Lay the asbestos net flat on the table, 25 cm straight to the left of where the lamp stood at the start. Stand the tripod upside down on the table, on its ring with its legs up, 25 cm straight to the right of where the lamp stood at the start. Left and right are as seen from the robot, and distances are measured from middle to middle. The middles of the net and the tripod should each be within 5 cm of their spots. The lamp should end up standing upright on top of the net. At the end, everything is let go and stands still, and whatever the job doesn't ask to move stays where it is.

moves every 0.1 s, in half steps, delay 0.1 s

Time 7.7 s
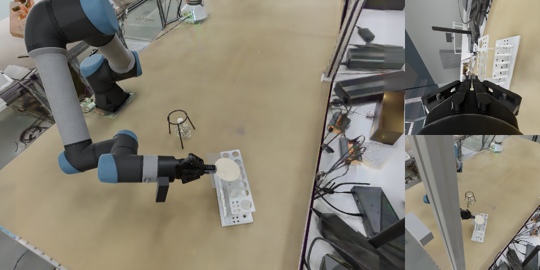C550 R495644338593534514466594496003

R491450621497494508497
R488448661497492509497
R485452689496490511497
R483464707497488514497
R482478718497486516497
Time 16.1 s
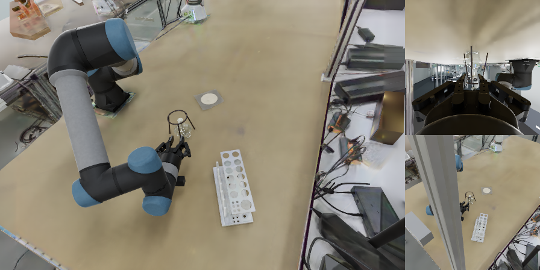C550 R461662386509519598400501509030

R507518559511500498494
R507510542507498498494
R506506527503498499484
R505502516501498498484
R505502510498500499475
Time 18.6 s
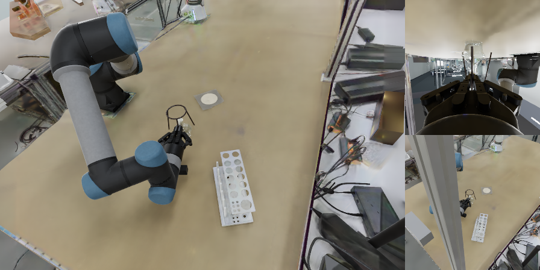C550 R463658395509512599400501509006

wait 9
R499482502
R499460502
R500412500
R500364500499500497494
R492340487494502475494
R484328473488502454494
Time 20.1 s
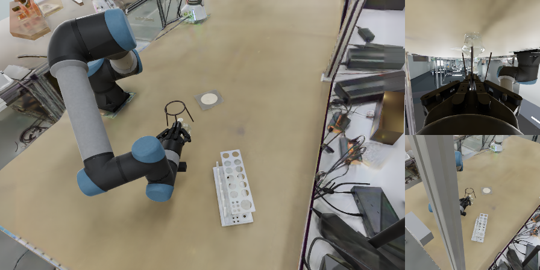C550 R462650395509512599400502509006

R472362459481504424494
R463398445476506403494
R458432437473508387494
R453456432471508380494
R452470429468508375494
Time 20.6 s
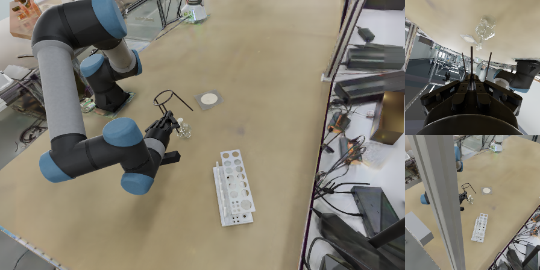C550 R458633389517516597409540509006

R452476429469508373494
R452482429467508373494
R453486427465508372494
R451494426462508373494
R451502426459506377494
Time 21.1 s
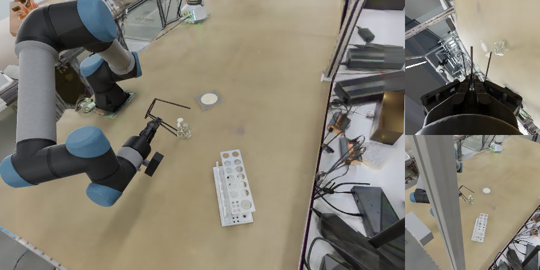C550 R451630378532515594453588501006

R451514426454506379494
R451524426450506380494
R451538426443508382494
R451548426440508385494
R452558425435510387494
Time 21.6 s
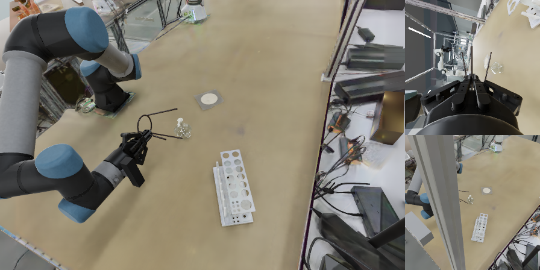C550 R444633367544513589514597479006

R452564425432510388494
R452568425429512390494
R452570425429512390494
R451572426429512390494
R451572426429512390494
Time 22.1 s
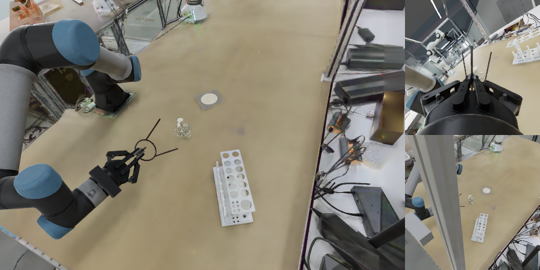C550 R436642356557513581560560448006

R455588432436512401494
R462604439441510411494
R472614457458508437494
R482622471474506459494
R489608482484504478494
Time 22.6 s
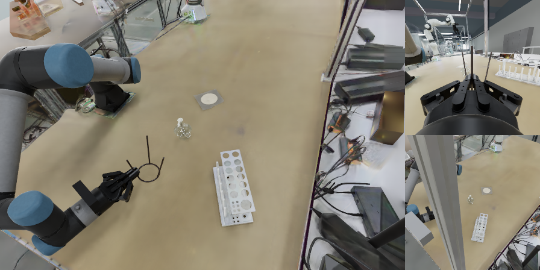C550 R430656347566507575574508434006

R492592487491502489494
R493572489496502494494
R493558489
R494538492
R498524493
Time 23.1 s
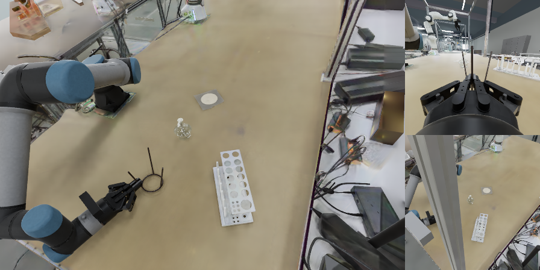C550 R428669345568506573574499432006

R499514496
R501506496
R501504496
hold
hold
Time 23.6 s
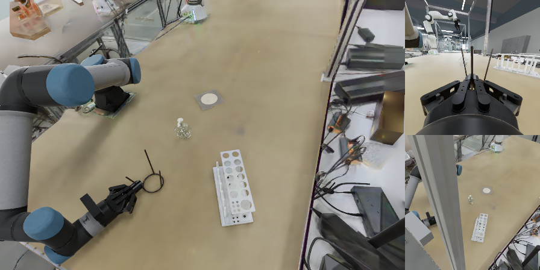C550 R428672344568506573573499432006

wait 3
R500498500500500500514
R501498498500500500514
R488494485500500500529
R477490473500500500529
R452460448496500505525
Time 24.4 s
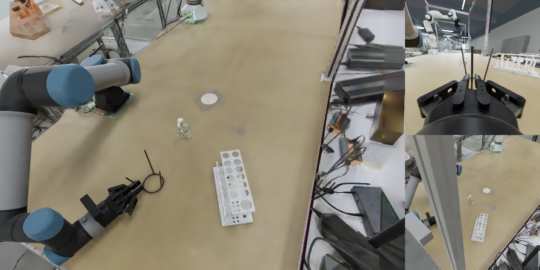C550 R428672344568506573573499432018

R431432428493500508520
R439384437474500527510
R451344452455500546509
R484326499435496562506
R513320538419492572506
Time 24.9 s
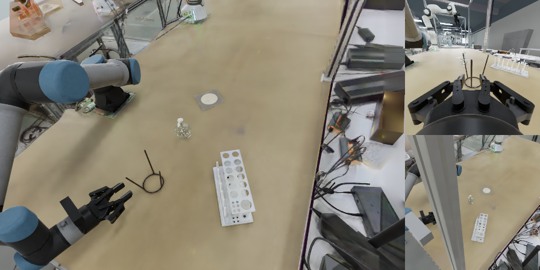C550 R420661335566519572574499433041

R548358590416486567505
R574396631416478560505
R594436660422474550505
R604464679428470545500
R610480687432466540505
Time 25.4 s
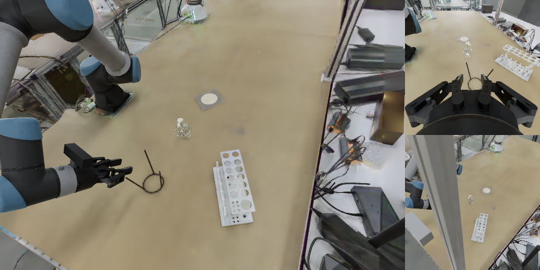C550 R427642348546566559580497440048

R613488692434466539500
R614492695435464537500
R614494695435464537500
R612502694433464535500
R611512691433464535500
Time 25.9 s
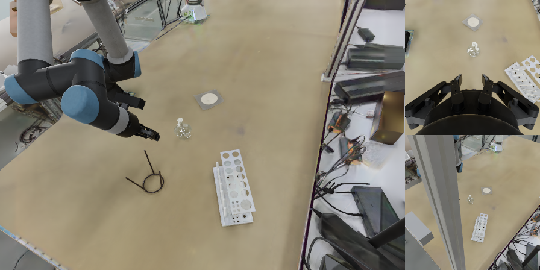C550 R445641376521590538590497457052

R601526675435468529500
R592536660439470524500
R571538627450478517500
R555536599462482513500
R535524567474488508500
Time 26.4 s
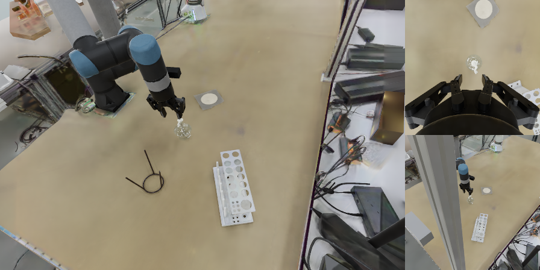C550 R460645400502600509596500473052

R519514542484494505500
R509506524491496501500
R504502514
R499500508
R500498506
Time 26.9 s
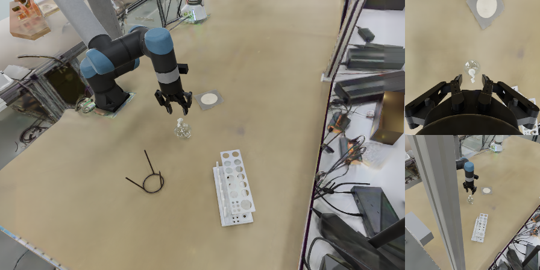C550 R463648407500600501597500477052

R498498506
R499498504
hold
hold
hold
